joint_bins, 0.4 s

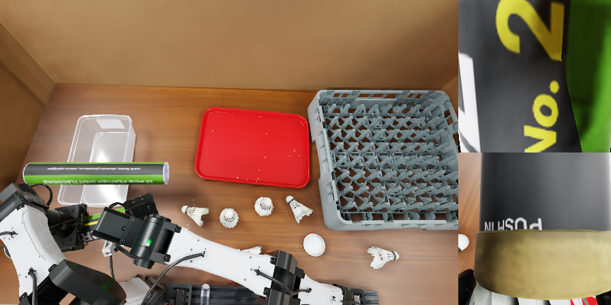R joints 74 136 140 -68 18 -44, 197 268 191, 40 32 -86, 81 32 49, 83. L joints 54 90 69 -73 2 -48, 161 449 134, 0 -7 -100, 98 19 -2, 68. Camera 75 54 891, 41 0 -91, 3 -100 1

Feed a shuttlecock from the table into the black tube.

120 67 49 167 105 117 228 128 128 128 128 128 128 75
